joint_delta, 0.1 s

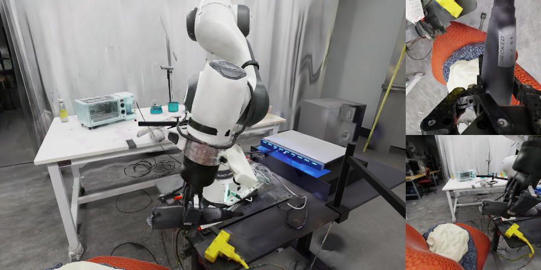R joints 63 -18 -9 -146 -22 125 90, -304 287 227, 16 18 -97, -92 38 -8, 46. Camera -695 453 592, 82 -44 -36, -48 -88 0

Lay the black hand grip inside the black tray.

R455573417577500538367461
